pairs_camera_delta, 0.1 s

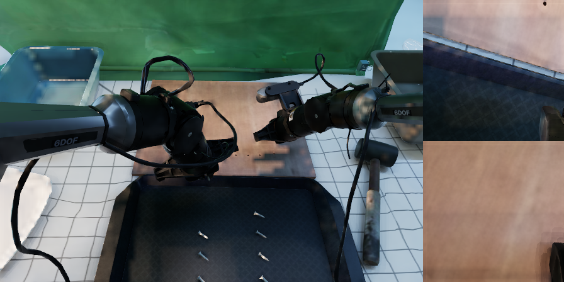R 142 -18 701, -22 14 96, 93 -26 25, 0. L -13 56 568, 17 37 91, 93 -37 -2, 6. Camera 531, 3 -67 -74

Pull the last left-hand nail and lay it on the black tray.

L: position x=-7 y=+36 z=-17 rotation rx=-16.8 ry=-19.3 rz=-19.7 grip=-2
